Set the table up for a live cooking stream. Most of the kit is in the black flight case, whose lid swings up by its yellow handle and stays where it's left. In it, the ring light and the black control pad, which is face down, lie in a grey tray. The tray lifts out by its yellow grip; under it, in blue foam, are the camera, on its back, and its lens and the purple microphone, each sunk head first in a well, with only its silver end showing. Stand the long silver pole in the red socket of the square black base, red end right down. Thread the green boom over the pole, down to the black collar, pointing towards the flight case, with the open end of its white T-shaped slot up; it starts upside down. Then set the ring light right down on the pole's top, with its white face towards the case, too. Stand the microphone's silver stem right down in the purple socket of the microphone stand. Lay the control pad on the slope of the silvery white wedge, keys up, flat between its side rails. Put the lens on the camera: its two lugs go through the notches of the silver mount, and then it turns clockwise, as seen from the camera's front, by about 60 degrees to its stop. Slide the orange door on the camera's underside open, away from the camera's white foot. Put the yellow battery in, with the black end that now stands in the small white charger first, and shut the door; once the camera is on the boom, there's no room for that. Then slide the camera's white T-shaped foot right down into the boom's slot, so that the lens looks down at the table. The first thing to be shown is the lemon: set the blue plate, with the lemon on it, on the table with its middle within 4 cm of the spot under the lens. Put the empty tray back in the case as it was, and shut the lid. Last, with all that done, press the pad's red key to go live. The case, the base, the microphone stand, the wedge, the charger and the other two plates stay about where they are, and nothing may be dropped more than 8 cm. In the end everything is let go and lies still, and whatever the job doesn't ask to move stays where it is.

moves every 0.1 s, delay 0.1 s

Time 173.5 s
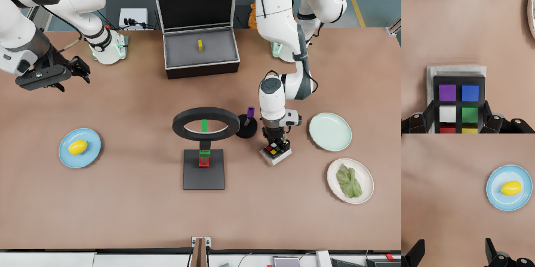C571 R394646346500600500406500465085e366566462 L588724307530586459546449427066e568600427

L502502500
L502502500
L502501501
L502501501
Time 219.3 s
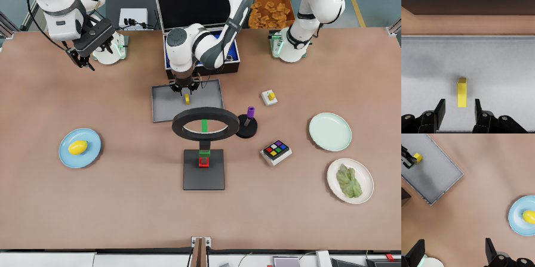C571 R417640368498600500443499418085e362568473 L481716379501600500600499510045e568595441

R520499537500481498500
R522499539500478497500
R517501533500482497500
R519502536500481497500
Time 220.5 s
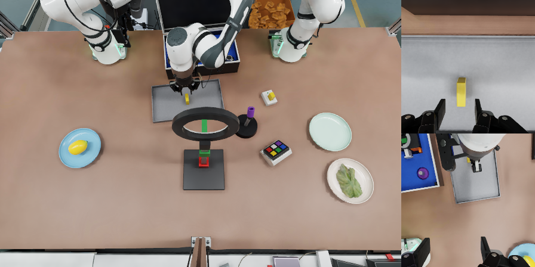C571 R438640392498600500499500400067e356569478 L482716379501600500600499510045e569594441

R518516532500482497487
R520521532500480497487
R518521528499482496488
R519528527499483496491
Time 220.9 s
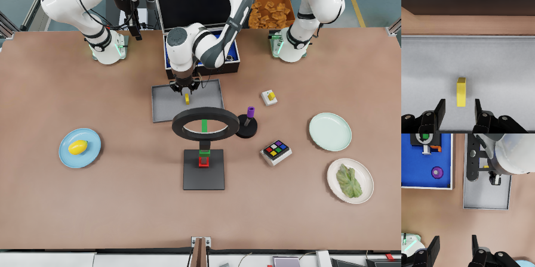C571 R445644402497600501520501402049e355569478 L482716379501600500600499510045e569594441

R519533526500483496491
R518535525500483496492
R518539524500483497500
R518542523500484497500
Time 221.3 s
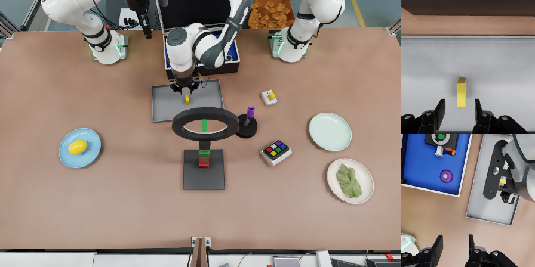C571 R450652409497600499536500407040e355569477 L482716379501600500600499510045e569594441

R516539520501487497500
R516541519501487497500
R516543518501487497500
R516545518501487497500
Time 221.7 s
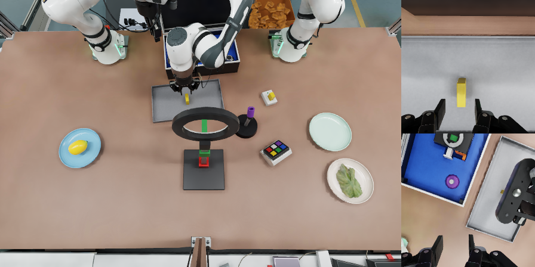C571 R454661414497600499547500412040e356569475 L482716379501600500600499510045e569594441

R515548519501487497500
R515549519502488497500
R514550519502488497500
R511539515501491497500
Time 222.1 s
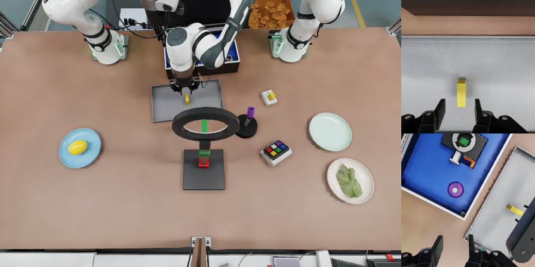C571 R459674419498600499558500419040e360567472 L482716379501600500600499510045e569594441

R510539515501491497500
R511540515501490497500
R512543516501489498500
R509538514501490498500
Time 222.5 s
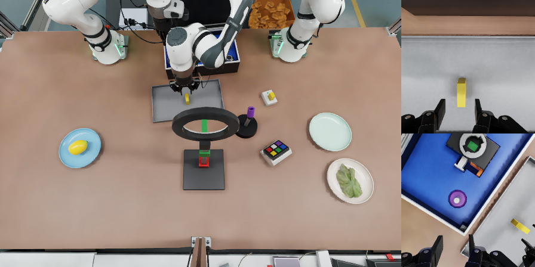C571 R463685423498600499566501425040e365566467 L482716379501600500600499510045e569594441

R508536512501491498500
R507531509500492498500
R505527508499493498500
R503524506499494498500
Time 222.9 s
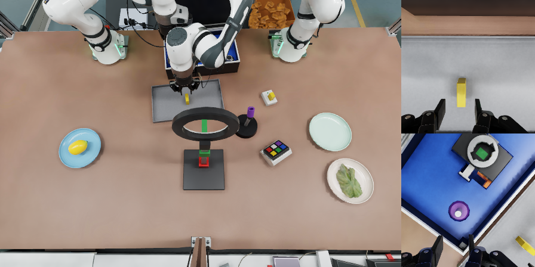C571 R467695428499600501572502431040e372566462 L482716379501600500600499510045e569594441

R501520505498494498500
R500517503498495498500
R499515502498495499500
R499513501498495499500
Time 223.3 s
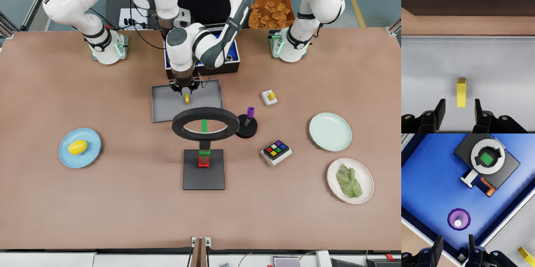C571 R468700430499600502574502433040e376566460 L482716379501600500600499510045e569594441

R499513501498495498500
R500513501498496498500
R499511500498496498500
R498509500498497499500
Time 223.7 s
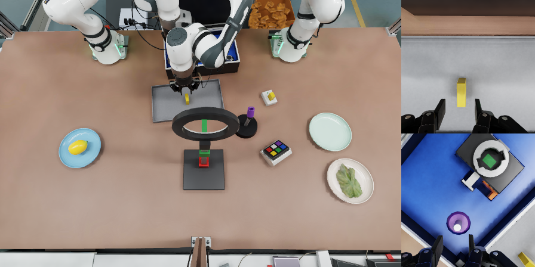C571 R469703431499600501576502435040e378566458 L482716379501600500600499510045e569594441

R497506499498498498500
R497504499498498498500
R497503498498498498500
R497503499
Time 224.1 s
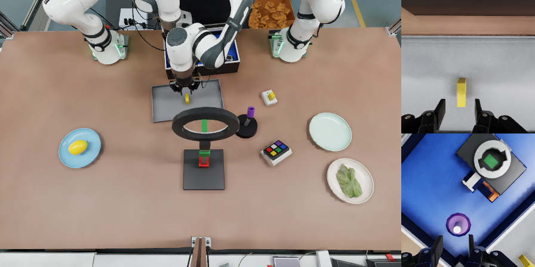C571 R469703431499600501577502436040e379567458 L482716379501600500600499510045e569594441

R496503499
R496502499
R497500499
R498498498
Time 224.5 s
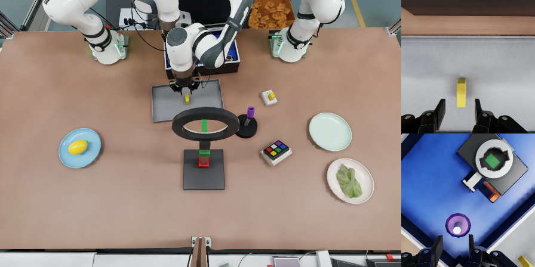C571 R469705431500600500578500437040e379567458 L482716379501600500600499510045e569594441

R499497498
R499497499
R499497499
R499497499
R498498499
